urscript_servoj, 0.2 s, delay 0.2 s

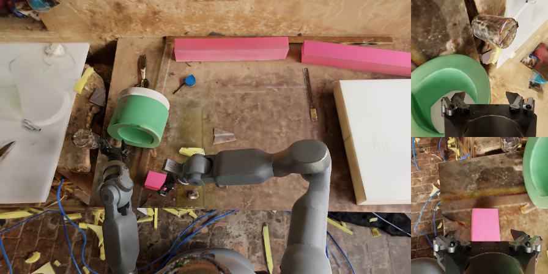R joints 12 71 -78 98 86 -36 13, 413 154 78, 18 53 -83, 95 -32 0, 98. L joints 72 -84 -36 -119 -121 -40 -38, 566 320 191, 87 21 -45, 19 69 70, 80. Camera 62 -24 1277, 40 -1 -92, -7 -100 -2
servoj([0.2056, 1.2450, -1.3689, 1.7112, 1.4996, -0.6301, 0.2197]) # right
rq_move(9) # right
servoj([1.2523, -1.4645, -0.6339, -2.0740, -2.1109, -0.6965, -0.6712]) # left
rq_move(54) # left

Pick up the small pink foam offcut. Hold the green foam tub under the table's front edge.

servoj([0.2502, 1.2824, -1.4214, 1.6894, 1.5484, -0.5992, 0.2199]) # right
rq_move(12) # right
servoj([1.2349, -1.4796, -0.6334, -2.0626, -2.1133, -0.7166, -0.6700]) # left
rq_move(56) # left
